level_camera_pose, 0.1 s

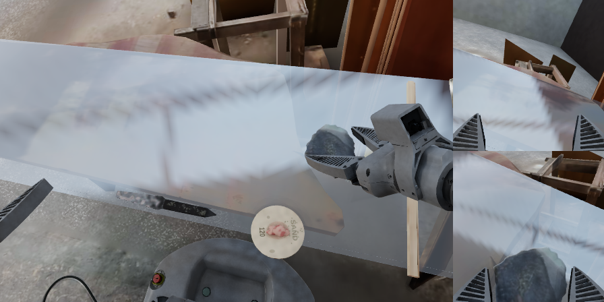R 147 525 278, -37 69 62, 86 1 51, 101. L -364 383 156, 20 37 90, 95 -32 -8, 119. Camera 544, -10 88 47, 99 12 0
R537631320463569562586501551101 L409596289520537590595468492119

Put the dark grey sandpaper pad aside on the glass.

R537632320463569562586501550102
